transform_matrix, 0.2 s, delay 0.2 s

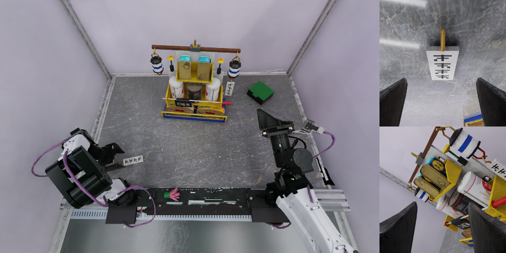R 255 -227 300, 95 12 30, 32 -45 -83, 50. L 164 368 51, 4 -18 -98, 97 24 0, 69. Camera -108 16 857, 49 3 -87, 1 -100 -3
right matrix: -0.036 0.323 0.946 0.255 -0.883 -0.454 0.121 -0.227 0.469 -0.830 0.301 0.300; gripper: 0.050
left matrix: -0.240 0.970 0.041 0.164 0.953 0.243 -0.180 0.368 -0.185 -0.005 -0.983 0.051; gripper: 0.069

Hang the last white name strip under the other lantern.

right matrix: -0.036 0.320 0.947 0.255 -0.882 -0.455 0.120 -0.227 0.469 -0.831 0.299 0.299; gripper: 0.051
left matrix: -0.237 0.970 0.051 0.168 0.955 0.243 -0.172 0.363 -0.180 0.008 -0.984 0.015; gripper: 0.070
